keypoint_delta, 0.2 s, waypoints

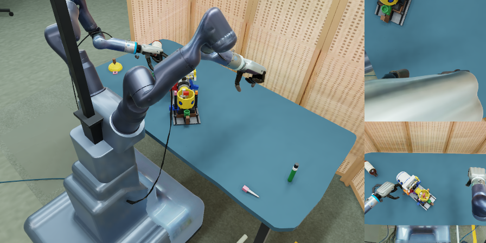R 268 707 947, -8 98 16, 88 0 47, 56, tips -13 84 129, -27 130 150, -30 77 98, -43 78 81, -58 81 72. L -91 799 1213, 45 68 -58, 86 -17 47, 55, tips -2 84 128, 14 127 150, 17 78 90, 32 83 76, 51 85 69. Camera 994, 1 69 72, 100 -1 0

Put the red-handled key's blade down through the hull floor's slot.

R500500500496500498504500502t500500500i500499500r500500500 L470503511514499521510506506t500500500i500500500
